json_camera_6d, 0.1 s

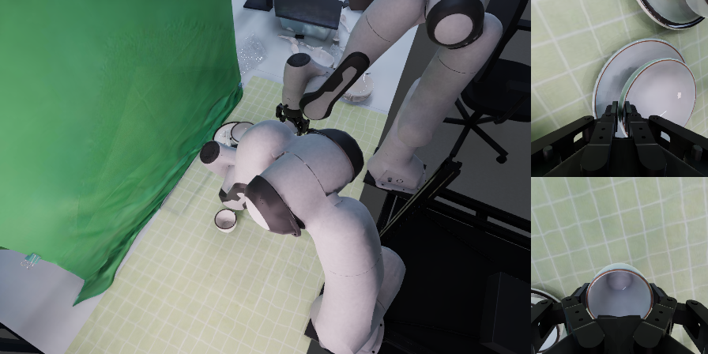R 100 -188 1217, 0 51 86, 78 54 -32, 70. L -63 7 1170, 29 23 93, 65 -76 -1, 8. Camera 1061, 0 -51 -86
{"right": {"position": [0.100, -0.188, 1.217], "rotation": [0.628, -0.669, 0.397, 0.778, 0.541, -0.320], "gripper": 0.070}, "left": {"position": [-0.063, 0.007, 1.170], "rotation": [-0.706, -0.604, 0.370, 0.648, -0.762, -0.007], "gripper": 0.008}}

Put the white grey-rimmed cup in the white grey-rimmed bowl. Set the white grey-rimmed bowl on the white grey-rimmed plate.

{"right": {"position": [0.100, -0.188, 1.217], "rotation": [0.629, -0.668, 0.397, 0.777, 0.542, -0.320], "gripper": 0.030}, "left": {"position": [-0.064, 0.006, 1.173], "rotation": [-0.708, -0.605, 0.365, 0.646, -0.763, -0.011], "gripper": 0.002}}
